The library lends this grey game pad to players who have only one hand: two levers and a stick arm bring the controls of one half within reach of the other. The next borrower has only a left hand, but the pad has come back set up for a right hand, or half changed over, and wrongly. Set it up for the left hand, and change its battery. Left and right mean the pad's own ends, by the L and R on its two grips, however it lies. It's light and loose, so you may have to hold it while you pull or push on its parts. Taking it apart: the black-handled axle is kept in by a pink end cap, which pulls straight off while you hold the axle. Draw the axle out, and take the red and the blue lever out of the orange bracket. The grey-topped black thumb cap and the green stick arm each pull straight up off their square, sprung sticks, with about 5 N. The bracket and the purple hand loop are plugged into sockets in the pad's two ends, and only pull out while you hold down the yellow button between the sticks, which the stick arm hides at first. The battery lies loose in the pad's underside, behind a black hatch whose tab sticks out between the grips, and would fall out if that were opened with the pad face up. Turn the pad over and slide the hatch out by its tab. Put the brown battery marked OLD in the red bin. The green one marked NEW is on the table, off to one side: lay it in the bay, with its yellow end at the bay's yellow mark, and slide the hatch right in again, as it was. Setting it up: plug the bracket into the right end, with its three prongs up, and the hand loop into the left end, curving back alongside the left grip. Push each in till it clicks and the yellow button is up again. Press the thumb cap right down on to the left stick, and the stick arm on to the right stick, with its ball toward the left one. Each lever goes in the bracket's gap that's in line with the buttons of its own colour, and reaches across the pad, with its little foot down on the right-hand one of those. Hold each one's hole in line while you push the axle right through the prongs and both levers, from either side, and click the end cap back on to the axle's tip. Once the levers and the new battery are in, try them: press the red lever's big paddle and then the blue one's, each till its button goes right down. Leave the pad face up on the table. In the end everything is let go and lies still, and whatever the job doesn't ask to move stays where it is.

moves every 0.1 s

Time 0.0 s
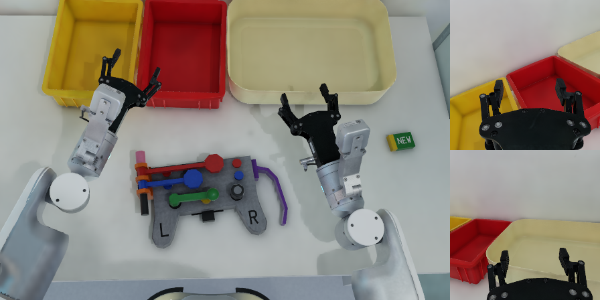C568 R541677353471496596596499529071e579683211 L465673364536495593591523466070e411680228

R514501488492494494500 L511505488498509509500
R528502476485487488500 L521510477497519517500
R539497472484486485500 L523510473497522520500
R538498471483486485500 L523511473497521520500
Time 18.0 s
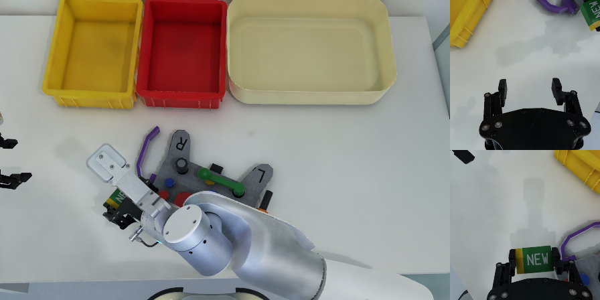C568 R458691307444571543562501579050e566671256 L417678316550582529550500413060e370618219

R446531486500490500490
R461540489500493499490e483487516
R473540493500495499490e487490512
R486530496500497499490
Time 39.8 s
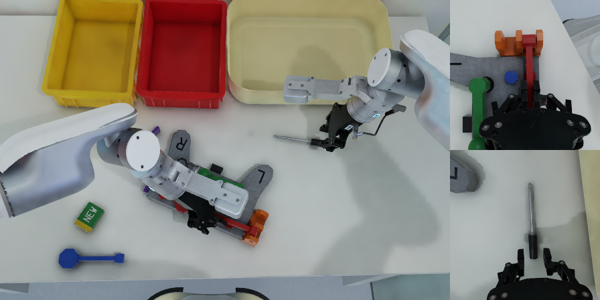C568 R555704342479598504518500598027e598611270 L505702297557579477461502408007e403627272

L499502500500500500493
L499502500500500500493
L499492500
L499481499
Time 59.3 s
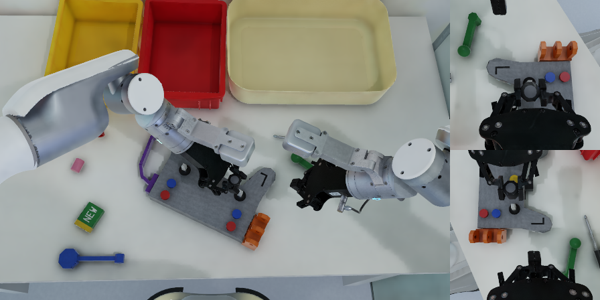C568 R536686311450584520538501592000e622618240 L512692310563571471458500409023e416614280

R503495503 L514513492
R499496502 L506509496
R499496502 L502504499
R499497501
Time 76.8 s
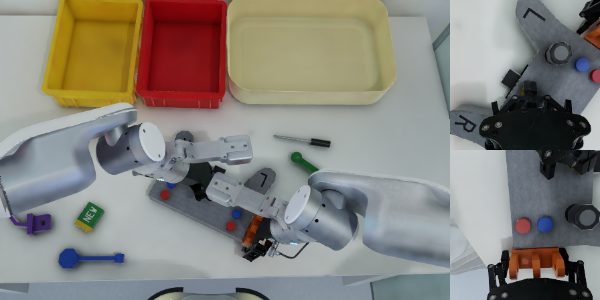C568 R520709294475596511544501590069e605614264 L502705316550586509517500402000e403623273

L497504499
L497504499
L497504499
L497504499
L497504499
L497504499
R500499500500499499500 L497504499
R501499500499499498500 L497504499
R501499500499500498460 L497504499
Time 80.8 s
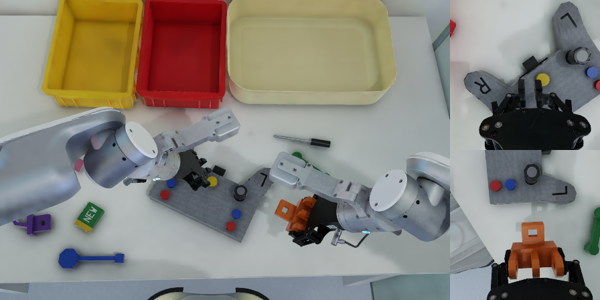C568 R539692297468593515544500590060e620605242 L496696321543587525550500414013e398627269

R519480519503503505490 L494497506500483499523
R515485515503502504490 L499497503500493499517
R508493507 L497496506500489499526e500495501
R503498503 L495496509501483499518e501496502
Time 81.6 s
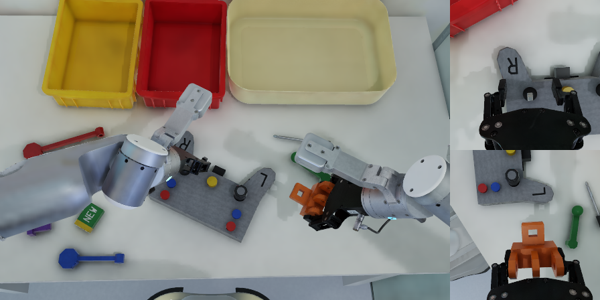C568 R545686303463591520546500589060e623605235 L488697328522587544589500454060e399632269

L492501509500477499500
L495502509500481499500
L496506507500485499500
L498509505501489499500
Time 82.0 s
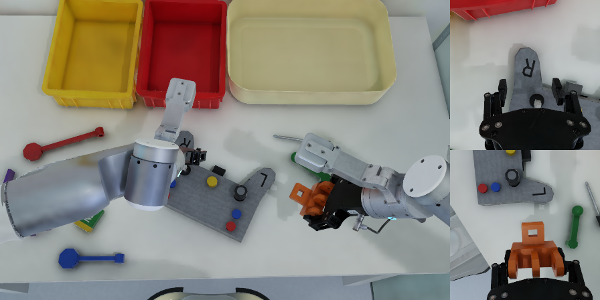C568 R545686303463591519546500589060e623605235 L484699331508587549599500484060e404635271

L499506503500495500500e504495504
Le501491504
L500496503
L502497501
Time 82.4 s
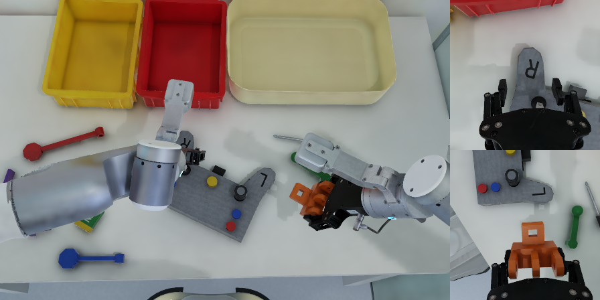C568 R545686303463591520546500589060e623605235 L483701332506587548599500487060e405634272

L502497501
L502497501
L501498501
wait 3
L502508506
L503517511
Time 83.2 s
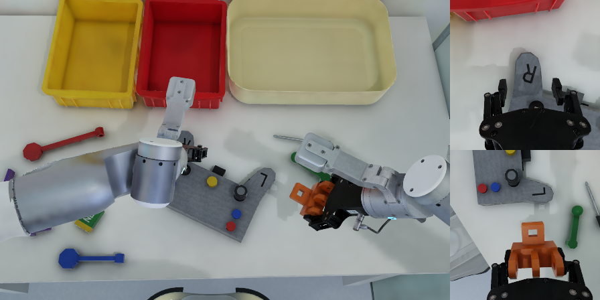C568 R545686303463591520546500589060e623605235 L485702334507587549599499487060e406634273

L501522510
L500520508
L500514506e504497503
L499510503e503494503
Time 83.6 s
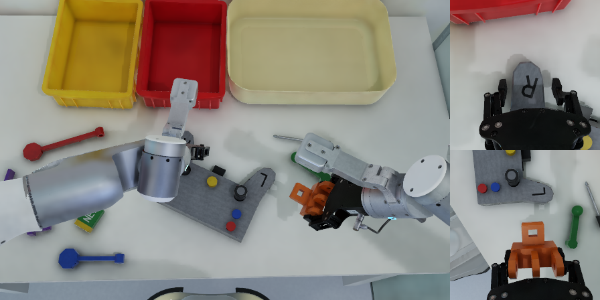C568 R545686303463591520546500589060e623605235 L485708337507587549599499487060e408635274

L498505503
L499503502
L500502501501500500460
L499501500501500500460
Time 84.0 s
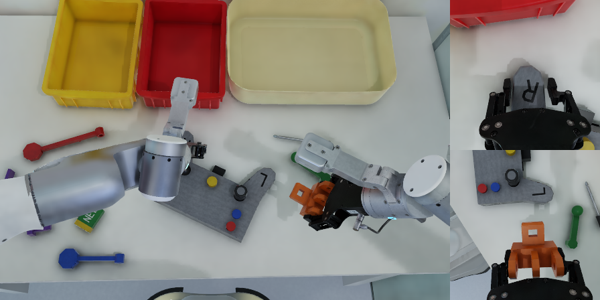C568 R545686303463591520546500589060e623605235 L485709338507587550599499487045e409635274

L499502499500500500460
L499502499499500500460
L499502499499500500460
L499502499500500500460
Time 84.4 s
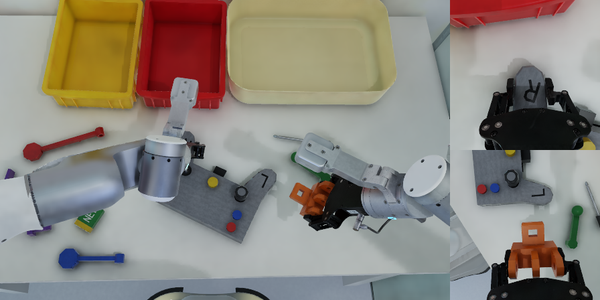C568 R545686303463591520546500589060e623605235 L485709338507587550599499487041e409634274

L509502502500510500490
L519502505500520500490
L522502505499523501490
L523502503500524501490
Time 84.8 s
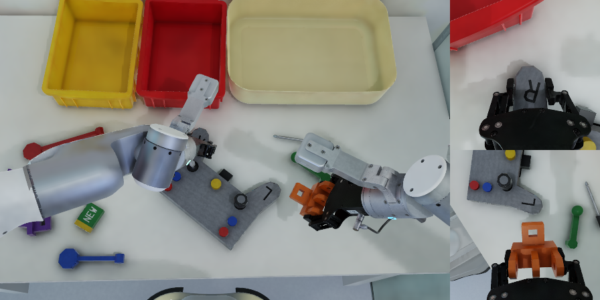C568 R545686303463591520546500589060e623605235 L494709340522586546591499459041e410632275

L523502501500524501490
L522502499500523501490
L523501497500523501490
L522501495500523501490
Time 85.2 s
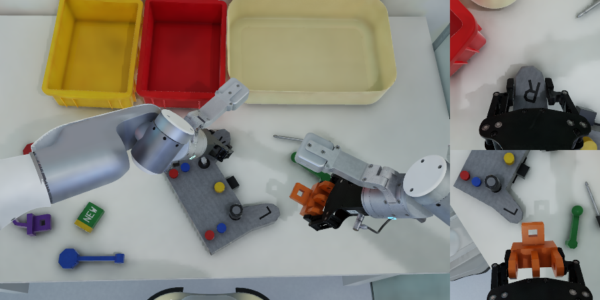C568 R545686303463591520546500589060e623605235 L504709339536586536571499430041e414628278

L522501493500523501490
L521501492500523501490
L520501490500523501490
L519501489500523501490
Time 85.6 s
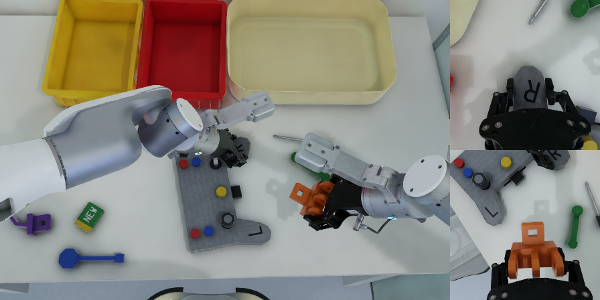C568 R545686303463591520546500589060e623605235 L514709335547586521542499409041e420623281

L518501487500523501490
L517501485501523501490e517495505
L515501483501523501490e515497504
L514501481500523500490
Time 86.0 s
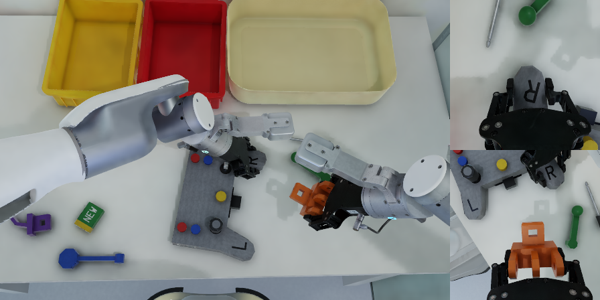C568 R545686303463591520546500589060e623605235 L521709328551586504509499400041e427620283

L512501480501523501490
L510501479501523501490
L508501478501524501490
L506500478501523500490
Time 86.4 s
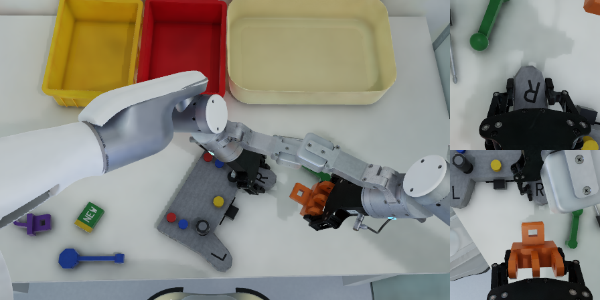C568 R545686303463591520546500589060e623605235 L525709318549586486473500404041e434619285

L504500477500523500490
L502500477500523501490
L501500477501523501490e511506500
L500500476501524500490e510508500
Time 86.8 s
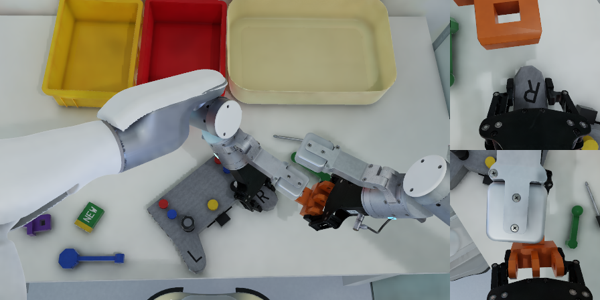C568 R545686303463591520546500589060e623605235 L525709308540587471442500419041e439619285

L500500478500521499490
L499500481500518500490
L498500487500513500490
L498500491500509500490
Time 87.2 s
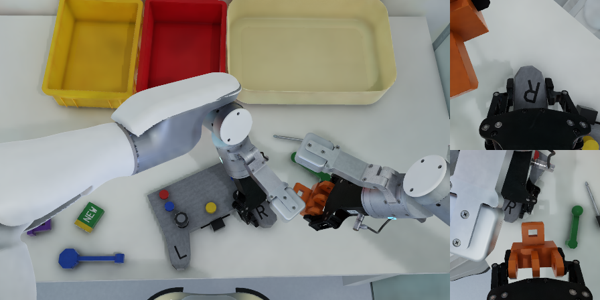C568 R545686303463591520546500589060e623605235 L524709301533586462424500435041e443620285

L499500496500504500490
hold
hold
hold
R506497505501501502490 L501500500501501500521
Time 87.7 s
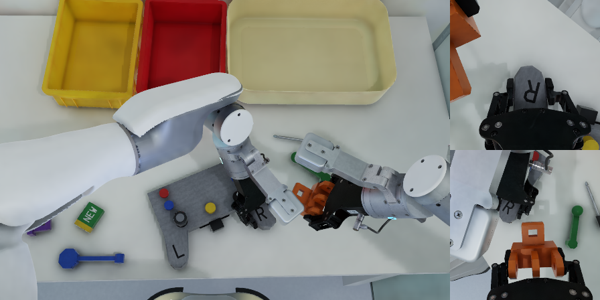C568 R545686303463591520546500589060e623605235 L524709300532586461423500436041e443620285

R511494510501501503490 L501500500501501500521
R512494512502501503490 L498479500500499500518
R510495510502501503490 L496459501500498500505
R506498504 L473460509501486498500
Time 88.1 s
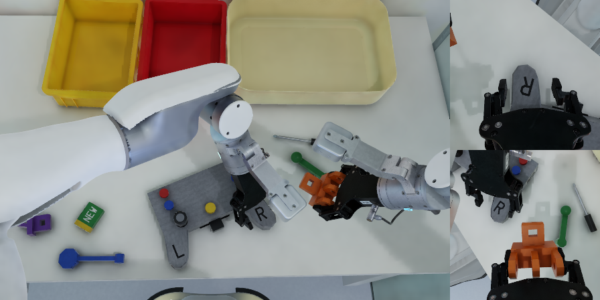C568 R549683307459589522547500588060e624606232 L521700300534586462426500432060e436614284

R502499502 L451472512501475497500
L437479513500471498500
L437481510500471498500
L436483511500470498500
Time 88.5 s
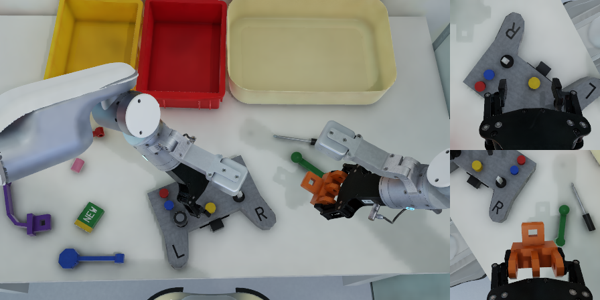C568 R549683307459589522548500588060e624606232 L500692305548585478456501410060e409607276

L437483511500470498500
L437483512500470498500
L437483512500470498500e449509444
L437483512500470498500e456513442
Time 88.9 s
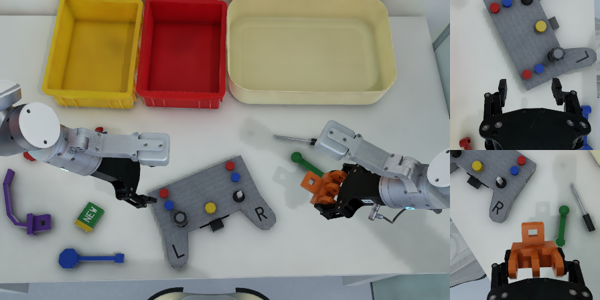C568 R549683307459588522548500588060e624606232 L470685310554584504506501400060e383608252

L438482513500470497500
L444483512501473497500
L449484512501475498500
L462488508501482499500
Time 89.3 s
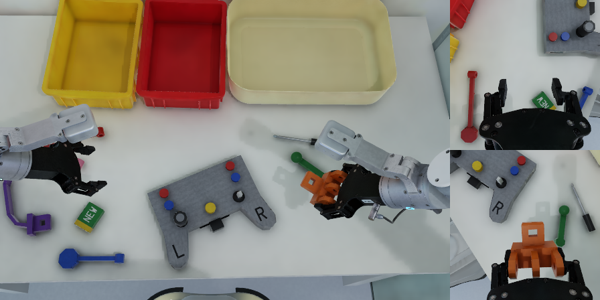C568 R549683307459588522548500588060e624606232 L447680315552582524543499410060e373611233

L473490507501487499500
L488493504501493499500
L496496503
L500498501
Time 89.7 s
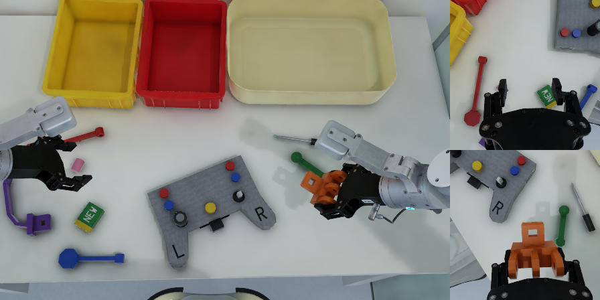C568 R549683307459588522548500588060e624606232 L442678316550582528550499414060e371612228

L500498501
L500498501
L500498502
L500498502
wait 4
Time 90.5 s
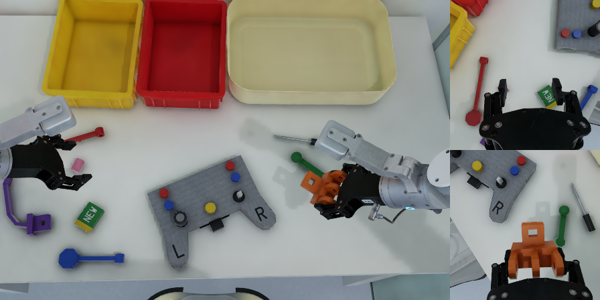C568 R549683307459588522548500588060e623606234 L442678316550582529550500414060e372612229

R491512511500488497490 L520508497500510498486
R483525523500475493490 L540517494501520495486
R480532526498472492490 L546525489499523495475
R480533527498472492490 L545526489499523495482
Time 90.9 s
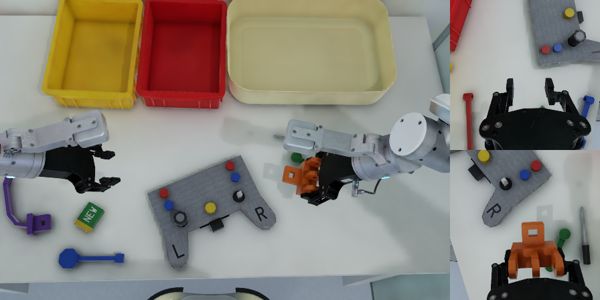C568 R542692316461592508514497599060e613602252 L458683314562577515525499403038e375612240

R481533528499472492490 L546525490500523495474
R481533527499472492490e453513551 L545526490499522495482
R482530525499475493490e454518542 L539523491499520496481
R481527522498478494490 L533520493500517497489e522516531
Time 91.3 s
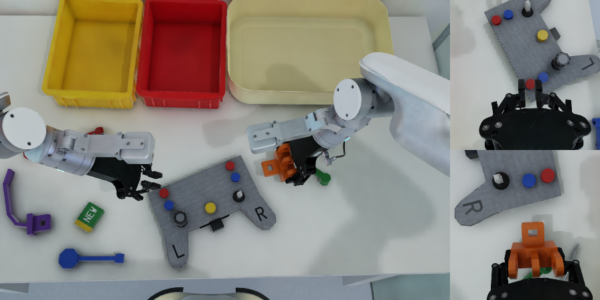C568 R534704327471595493474499596060e595605271 L476692311569572495494500400010e384614256

R487521517499484495490 L525515495500513498487e517516521
R490516512500489497490 L520510496499509497492
R497509506500495499490 L509506497499504498500
R499504501 L502503498
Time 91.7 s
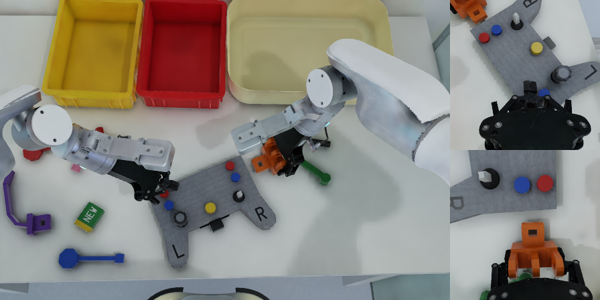C568 R531708332476596490460500592060e585608278 L483695310570570488483500401000e389618262

R501502499
R500502499
hold
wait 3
R498500500 L504511500
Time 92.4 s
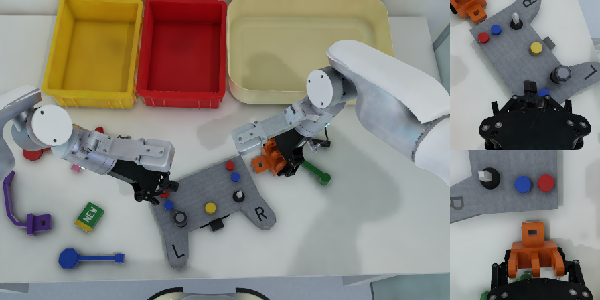C568 R531709331476596490461500592060e585609278 L483696310570570488483500401000e389619262

R497500500499499499490 L508521500
R495499500 L508525498500499501500
R494499500 L506524497
R493500499 L501517496
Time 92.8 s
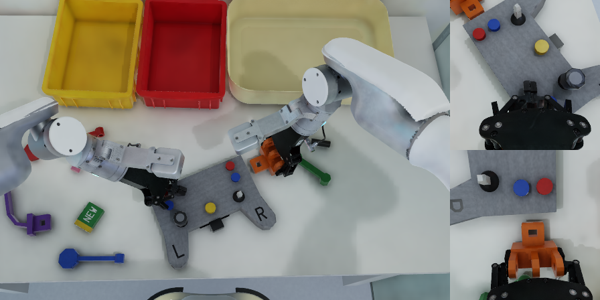C568 R529709332477597489460501592060e583609279 L486704310570570489484500401000e392622264

R492500498 L497512496
R490499497 L497508498
R490499497 L497507498
R491499497 L497506498
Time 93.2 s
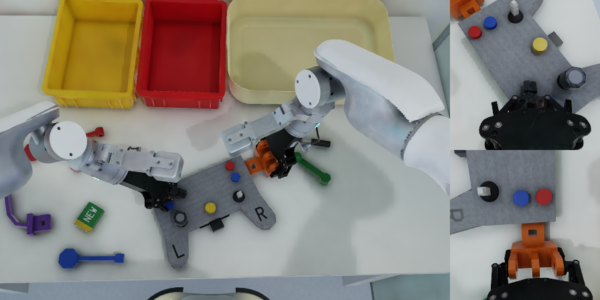C568 R527709331477597488460501592060e582609279 L486705309571570489484500401000e392623264

R492499497 L497506498
R493499498 L497506498
R493499498 L497506498
R494499498 L497506498
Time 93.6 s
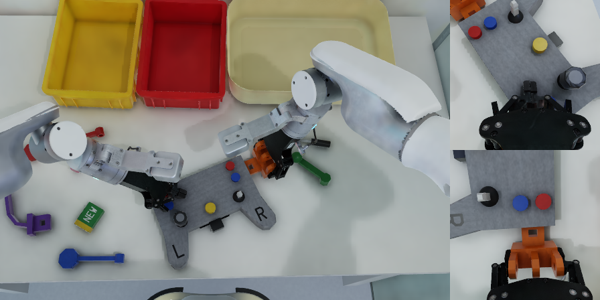C568 R526709330477597489460501592060e582609279 L486705309571570489484500401000e392623264

R495499498 L497506498
R495499498 L497506498
R496499498 L497506498
L497506498
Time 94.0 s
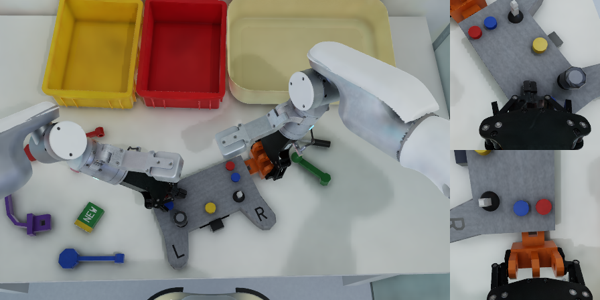C568 R524709330477597488460501592060e582609279 L486705309571570489484500401000e392623264

L497506498
L497506498
L497506498
L497506498
L497506498
L497506498
L497506498
L497506498
R494500498500499501490 L497506498
R487500495 L497506498
R486500494 L497506498
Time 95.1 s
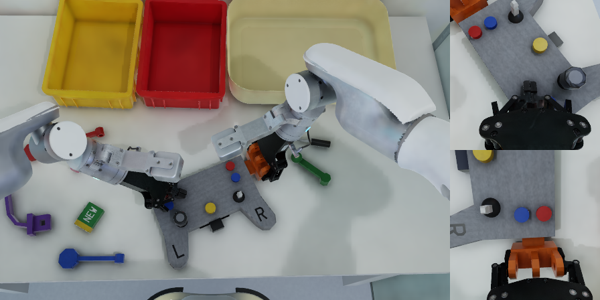C568 R522709329476596488459501591060e581608279 L486705309571570489484500401000e392623264

R488500495500500501490 L497506498
R491500496 L497506498
R494500498 L497506498
R496500499 L497506498
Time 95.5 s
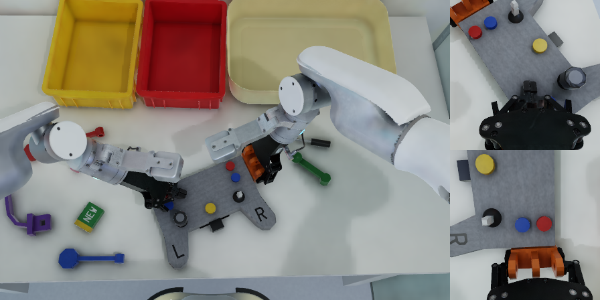C568 R520709328475596488459501591060e581608280 L486705309571570489484500401000e392623264

R497500499 L497506498
L497506498
L497506498
L497506498
L497506498
L497506498
L497506498
L497506498
L497506498
L497506498
L497506498
L497506498
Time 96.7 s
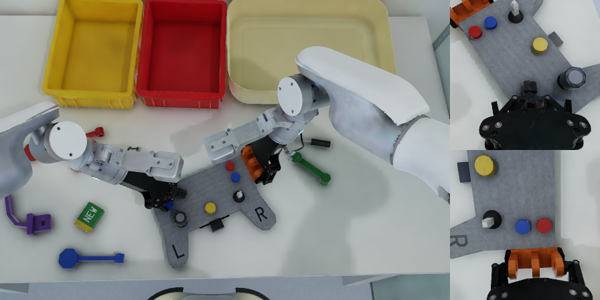C568 R519709327475596488459501591060e581608280 L486705309571570489484500401000e392623264

R500500500500500500514 L488492497499499502514
R500500500500500500511 L479477495499498502507
R504486501500500500509 L461481494501495500510
R507471502 L447495491501493500505
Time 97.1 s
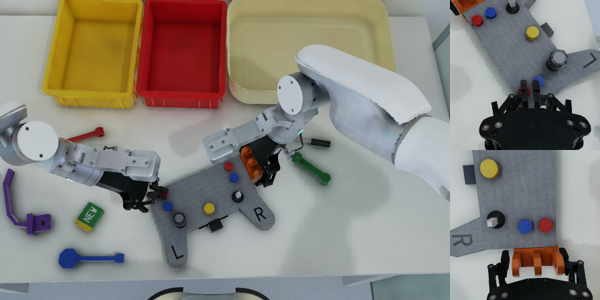C568 R519705327475596487459501591069e581607279 L474700307570571492489500401009e384620255

R506470505 L439504488499493501514
R505478505 L441503488500493500511
R505490502 L440503489500492500516e479503456
R504496502 L440503488499492500511
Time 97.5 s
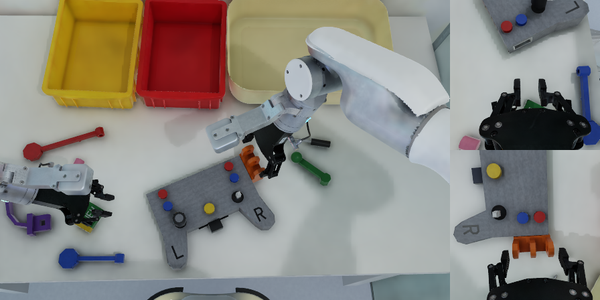C568 R520698328474596488459500591070e583603278 L449701302571571499499499400026e374619238

R503500500 L440503490500492500516
R503500501 L439503490500493501511
R503500501e497494500 L439504489500493501516
R503500501e496493500 L439504490500492500512
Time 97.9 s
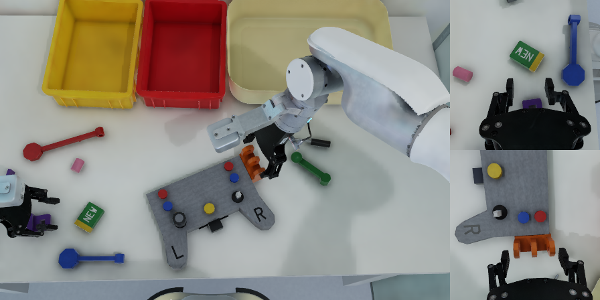C568 R520698328474596488459501591070e582602278 L424701298570571506509500400044e371619224

R502500501 L446504490499493500514
L454504491499494501509
L466504493500495501508
L474503495500496500505
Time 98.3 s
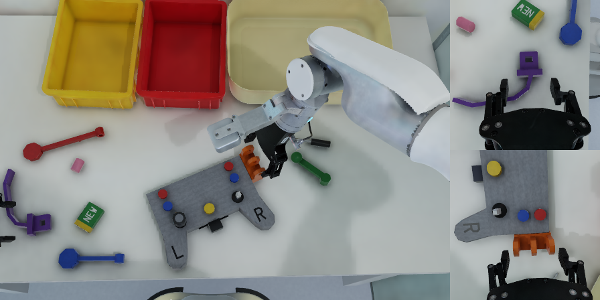C568 R520698328475596488459500591070e582601278 L407702295569571512516500401057e370618218

L487502496
L496502498
L500501498
L500501498
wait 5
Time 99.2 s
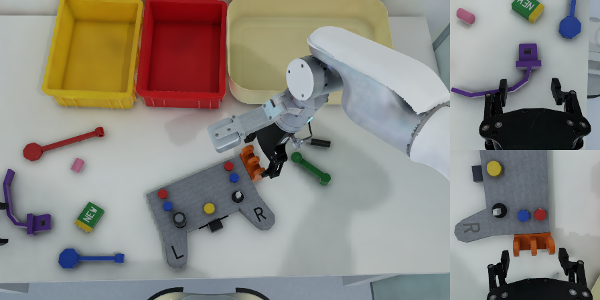C568 R520698328475596488459500591070e582601278 L405703294569571512517500402059e370618218

hold
L507508502
L515516503
L518518501
L515516501
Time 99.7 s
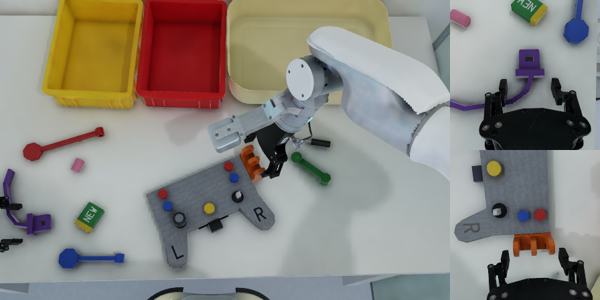C568 R520698328475596488459500591070e582601278 L409707295569571512518500402059e370619220

L511511501
L508507500
L504504501
L502503501
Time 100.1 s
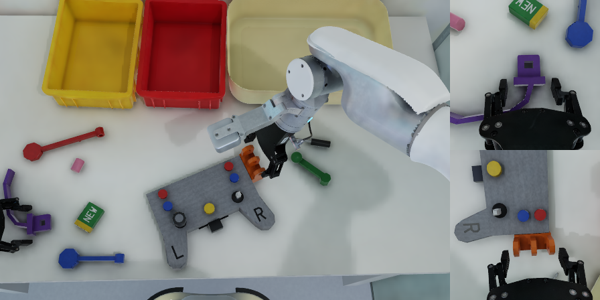C568 R520698328475596488459500591070e582601278 L412711295569571512517500401059e370620222

L501501501500500500460
L500501500500500500460
L500500501500500500460
L500500501500499500461
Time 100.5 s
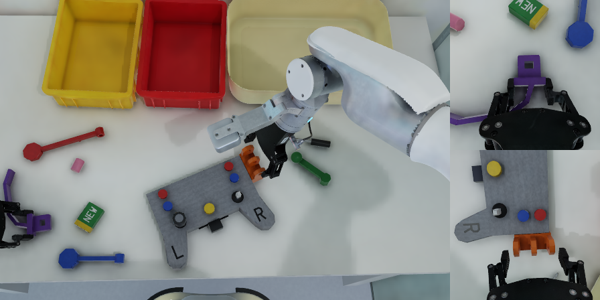C568 R520698328475596488459500591070e582601278 L412711295570571512517500402039e370620223

L500500501500499500461
L500500500500500500461
L500490500
L500480500
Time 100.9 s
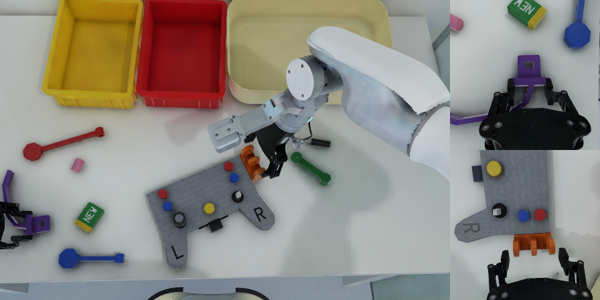C568 R520698328475596488459500591070e582601278 L412709295569571511517499402039e370619221

L500477503
L501480503
L501485502
L500488502
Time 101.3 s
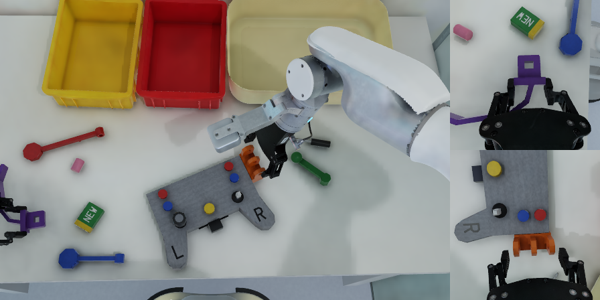C568 R520698328475596488459500591070e582601278 L412702295569571512518499402039e370618218

L500493502
L500497502
hold
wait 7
R500488499502511504500
